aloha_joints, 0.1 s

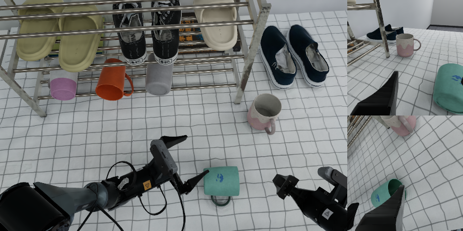R joints -1 36 -17 17 39 23, 176 -258 121, 62 19 -76, -36 -80 -49, 100. L joints -39 102 -28 28 -60 -9, 265 -18 126, 46 -86 -22, -88 -46 -6, 99. Camera 8 31 837, 47 0 -88, -2 -100 -1
[-0.686, 1.777, -0.487, 0.491, -1.040, -0.148, 0.99, -0.016, 0.624, -0.298, 0.302, 0.675, 0.404, 1.00]

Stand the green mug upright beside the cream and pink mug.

[-0.804, 1.737, -0.472, -0.028, -0.989, -0.004, 1.00, -0.023, 0.924, -0.462, 0.477, 0.799, 0.600, 1.00]
